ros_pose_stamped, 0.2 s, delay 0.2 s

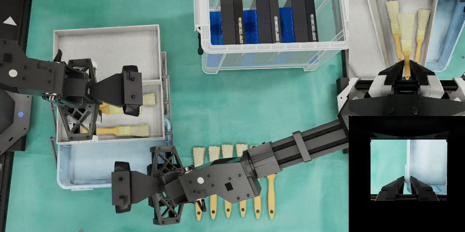R -166 66 67, -2 41 -91, 100 7 0, 11. L -14 183 143, 0 -2 -100, -100 -7 0, 12. Camera -150 0 799, 18 3 -98, 1 -100 -2
right_pose: {position: {x: -0.1659, y: 0.0663, z: 0.0670}, orientation: {x: -0.668, y: -0.714, z: -0.144, w: 0.152}}
right_gripper: {position: 0.0108}
left_pose: {position: {x: -0.0142, y: 0.1832, z: 0.1430}, orientation: {x: 0.730, y: -0.683, z: 0.007, w: 0.009}}
left_gripper: {position: 0.0120}

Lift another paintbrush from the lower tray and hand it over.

right_pose: {position: {x: -0.1660, y: 0.0663, z: 0.0671}, orientation: {x: -0.668, y: -0.714, z: -0.145, w: 0.153}}
right_gripper: {position: 0.0081}
left_pose: {position: {x: -0.0119, y: 0.1664, z: 0.2097}, orientation: {x: 0.758, y: -0.637, z: 0.088, w: 0.111}}
left_gripper: {position: 0.0000}
